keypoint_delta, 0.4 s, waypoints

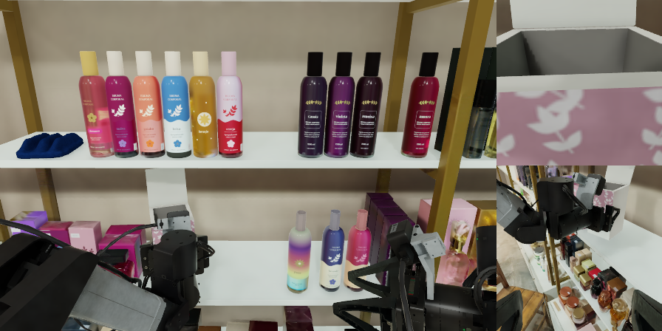R 139 300 365, -86 17 48, 49 2 87, 73. L -160 381 625, -28 3 96, 96 0 28, 83. Camera 498, 0 32 95, 100 0 0

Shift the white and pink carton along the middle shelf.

R500500500498500496502500504 L498512503487508496513506505
